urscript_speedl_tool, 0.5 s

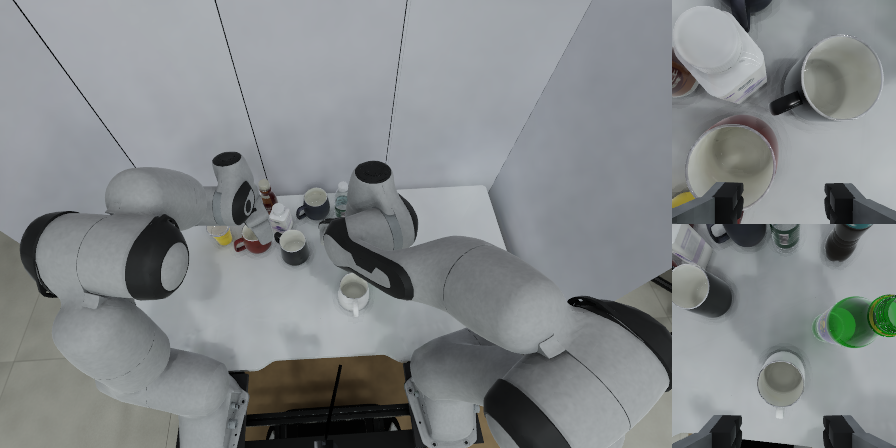R 41 834 454, -6 100 -1, 99 6 11, 45. L -258 957 579, 7 99 -10, 55 -12 -83, 47. Camera 1105, -2 85 53, 100 2 0

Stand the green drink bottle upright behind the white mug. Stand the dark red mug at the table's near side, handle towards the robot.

speedl(in_tool([0.067, 0.081, -0.043, -0.05, 0.00, 0.07]), a=5) # right
rq_move(53) # right
speedl(in_tool([0.000, 0.000, 0.000, 0.00, 0.00, 0.00]), a=5) # left
rq_move(98) # left
